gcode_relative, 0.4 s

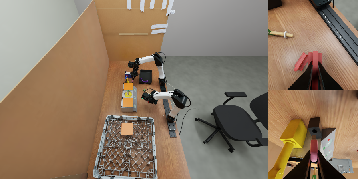R 395 -264 118, 23 44 -87, -96 26 -12, 12. L 152 25 96, -35 -53 -77, -85 53 2, 9. Camera 379 622 1060, 0 -61 -79, -100 0 0

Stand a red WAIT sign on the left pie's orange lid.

T1 G91 G1 X5.2 Y5.2 Z6.4 A-2.9 B-2.3 C4.9 S0.0
T2 G91 G1 X42.4 Y8.1 Z13.1 A0.2 B0.0 C5.0 S0.0
